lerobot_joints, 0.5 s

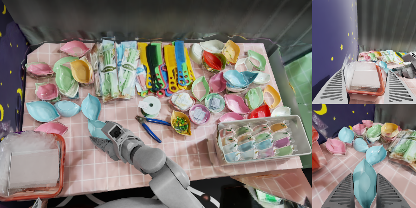R joints -37 -10 -32 -98 3 -58 17, 577 71 26, 52 48 -71, 68 -73 0, 66. L joints 123 -18 -9 -167 4 25 -21, 348 270 252, 92 0 -38, 0 -100 1, 119. Camera 314 -5 941, 36 -14 -92, -12 -99 10
{"right_j1.pos": -36.7, "right_j2.pos": -9.6, "right_j3.pos": -31.9, "right_j4.pos": -97.9, "right_j5.pos": 3.1, "right_j6.pos": -57.5, "right_j7.pos": 17.1, "right_grip.pos": 55, "left_j1.pos": 122.6, "left_j2.pos": -17.8, "left_j3.pos": -9.0, "left_j4.pos": -167.4, "left_j5.pos": 4.0, "left_j6.pos": 25.4, "left_j7.pos": -20.6, "left_grip.pos": 99}

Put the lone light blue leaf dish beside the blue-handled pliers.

{"right_j1.pos": -36.6, "right_j2.pos": -10.9, "right_j3.pos": -30.8, "right_j4.pos": -103.2, "right_j5.pos": 3.4, "right_j6.pos": -62.7, "right_j7.pos": 18.5, "right_grip.pos": 51, "left_j1.pos": 122.6, "left_j2.pos": -17.8, "left_j3.pos": -9.0, "left_j4.pos": -167.4, "left_j5.pos": 4.0, "left_j6.pos": 25.4, "left_j7.pos": -20.6, "left_grip.pos": 99}
